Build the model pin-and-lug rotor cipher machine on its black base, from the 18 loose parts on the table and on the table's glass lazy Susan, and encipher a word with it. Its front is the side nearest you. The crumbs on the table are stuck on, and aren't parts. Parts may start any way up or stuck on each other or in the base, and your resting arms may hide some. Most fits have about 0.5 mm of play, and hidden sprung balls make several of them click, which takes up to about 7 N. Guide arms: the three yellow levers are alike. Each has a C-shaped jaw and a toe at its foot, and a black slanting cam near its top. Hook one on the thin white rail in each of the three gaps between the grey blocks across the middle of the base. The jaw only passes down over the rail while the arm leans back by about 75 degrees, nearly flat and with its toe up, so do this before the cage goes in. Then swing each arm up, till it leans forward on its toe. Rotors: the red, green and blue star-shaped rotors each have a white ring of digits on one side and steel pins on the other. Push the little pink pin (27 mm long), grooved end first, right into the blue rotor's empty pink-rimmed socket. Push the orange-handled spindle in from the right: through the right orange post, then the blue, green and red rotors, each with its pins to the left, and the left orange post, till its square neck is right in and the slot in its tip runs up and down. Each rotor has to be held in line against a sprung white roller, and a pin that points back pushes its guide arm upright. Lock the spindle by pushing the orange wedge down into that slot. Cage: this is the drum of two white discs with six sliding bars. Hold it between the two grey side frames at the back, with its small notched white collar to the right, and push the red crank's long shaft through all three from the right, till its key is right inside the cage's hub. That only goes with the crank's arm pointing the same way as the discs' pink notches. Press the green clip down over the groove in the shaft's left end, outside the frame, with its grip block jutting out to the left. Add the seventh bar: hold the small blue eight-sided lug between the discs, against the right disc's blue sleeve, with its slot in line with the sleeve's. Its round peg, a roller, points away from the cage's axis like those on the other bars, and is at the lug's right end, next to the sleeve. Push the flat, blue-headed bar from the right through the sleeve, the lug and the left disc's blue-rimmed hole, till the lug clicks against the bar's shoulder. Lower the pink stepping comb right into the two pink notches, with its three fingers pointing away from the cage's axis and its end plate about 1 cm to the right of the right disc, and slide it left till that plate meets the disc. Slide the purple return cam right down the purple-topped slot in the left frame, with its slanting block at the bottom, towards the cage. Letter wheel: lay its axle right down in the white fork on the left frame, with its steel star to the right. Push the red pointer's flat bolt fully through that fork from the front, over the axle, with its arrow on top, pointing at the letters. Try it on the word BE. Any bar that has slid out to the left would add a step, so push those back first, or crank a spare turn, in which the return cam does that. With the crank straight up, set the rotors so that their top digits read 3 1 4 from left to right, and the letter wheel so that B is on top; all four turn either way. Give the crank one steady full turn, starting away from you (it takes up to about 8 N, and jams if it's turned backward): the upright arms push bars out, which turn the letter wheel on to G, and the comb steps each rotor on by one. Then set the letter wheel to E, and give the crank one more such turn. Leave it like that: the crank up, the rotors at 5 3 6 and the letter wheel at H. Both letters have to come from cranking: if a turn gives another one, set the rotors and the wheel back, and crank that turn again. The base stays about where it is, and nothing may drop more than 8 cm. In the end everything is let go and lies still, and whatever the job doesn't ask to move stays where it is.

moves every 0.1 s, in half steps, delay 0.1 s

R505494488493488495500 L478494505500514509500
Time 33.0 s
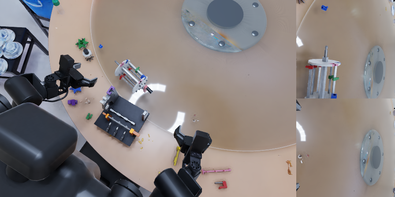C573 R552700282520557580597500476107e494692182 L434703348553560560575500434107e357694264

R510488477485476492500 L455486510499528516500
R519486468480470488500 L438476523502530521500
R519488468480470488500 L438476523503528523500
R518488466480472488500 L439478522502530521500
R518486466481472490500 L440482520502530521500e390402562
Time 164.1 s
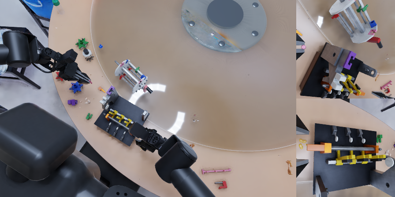C573 R495720273457587525549500587043e555637192 L428710337562576481489485402006e325632313

L435540518505492509495
L461524511503496505495
L461526507503496505495
L450534512505494506495
L436542515504492507495
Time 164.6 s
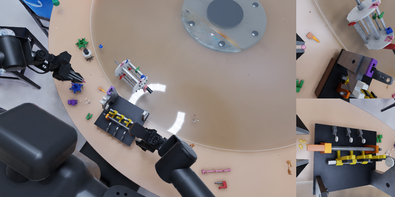C573 R495720273457587525549500587043e555637192 L415718341559580488494489401006e321634306

L460526510501496506495
L460528510503494505495
L450536512505494506495e490512472
L436546515506492511495e489512470
L464526509503494505495
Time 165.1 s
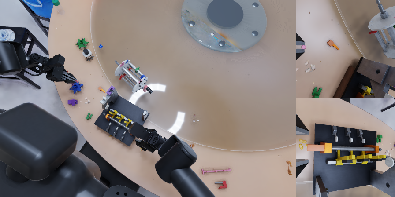C573 R495720273457587525549500587043e555637192 L402727344554584494500493400006e318635300

L465526511505494504495
L454536515508492507495
L447544511506492511495
L461532507505494509495
L476530506503496505495
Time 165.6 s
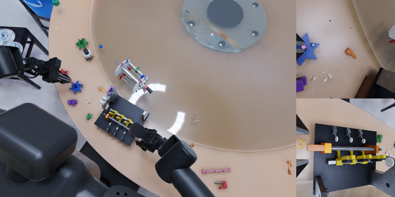C573 R495720273457587525549500587043e555637192 L393735347549587501505498400006e318636298

L483530502
L487530500
L489524501
L491520500501498502495
L492516502
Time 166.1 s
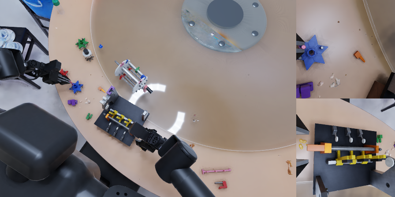C573 R495720273457587525549500587043e555637192 L390740348548588502506499400006e318636300

L493514499
L494512501
L494512501
L494512501
L496510500
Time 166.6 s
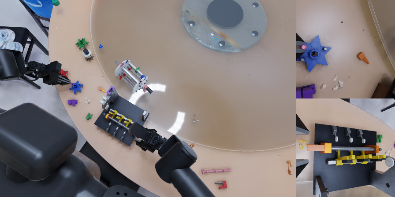C573 R495720273457587525549500587043e555637192 L389743348548588502507499400006e319636301

L497506499
hold
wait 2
L500504500503500501495
L502506499
L501504497
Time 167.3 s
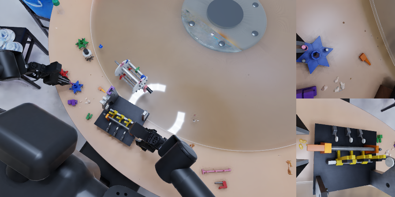C573 R495720273457587525549500587043e555637192 L389744348548588503507500400006e319636302

hold
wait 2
L500504500
L500508500
L500508500
L500508500
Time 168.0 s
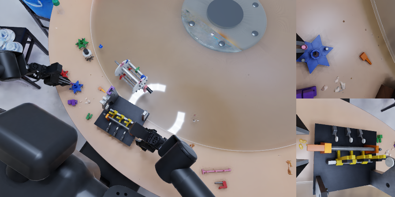C573 R495720273457587525549500587043e555637192 L389745348548588503507500400006e320636303

L500508500
L500508500
L500508500
L500510500
L500508500
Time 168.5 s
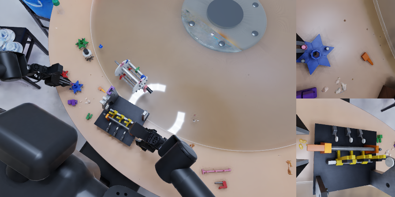C573 R495720273457587525549500587043e555637192 L389747348548588503507500400006e320636305

L500508500
L499506498
L495506496
L494504497499500503495
L494504497
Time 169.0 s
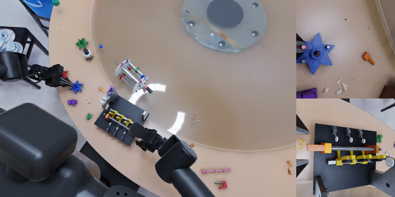C573 R495720273457587525549500587043e555637192 L389748348547588503507500400006e321636306

L495504496
L496504497
L496504497
L496502497
L496502497
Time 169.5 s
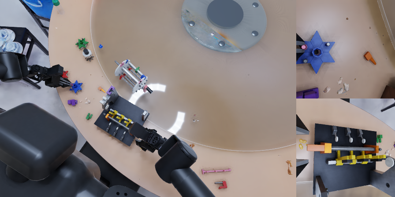C573 R495720273457587525549500587043e555637192 L388748347547588503506500400006e321636305

L496502497
L496502497
L496502497
L496502497
L497502499
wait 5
L499494498
L499484498
L503476501
L510470506
L510478506
L510488506
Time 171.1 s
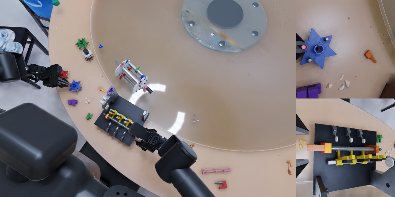C573 R495720273457587525549500587043e555637192 L387745346546589503507499400006e319636302

L509494504
L509494504
L509494504
L509494504
L506494503
L504496503
hold
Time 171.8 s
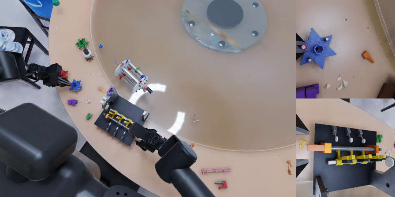C573 R495720273457587525549500587043e555637192 L388745347547588503507500400006e319636302

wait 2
L504502503
L507506505
L505508506
L504508507
L502506504
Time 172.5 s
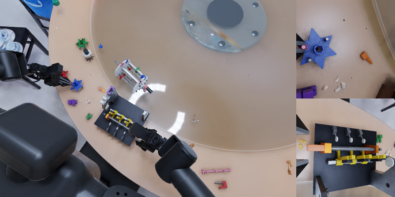C573 R495720273457587525549500587043e555637192 L390745348547588503506500400006e320636304

L501504502
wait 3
L496502502
L496502502
hold
hold
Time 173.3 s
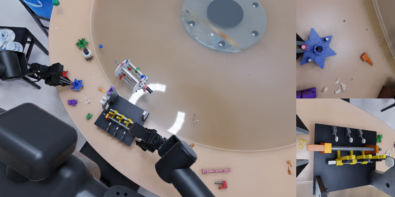C573 R495720273457587525549500587043e555637192 L389746348547588503507500400006e320636305

hold
hold
L499502498
L501504497
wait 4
L498502501
L498506501
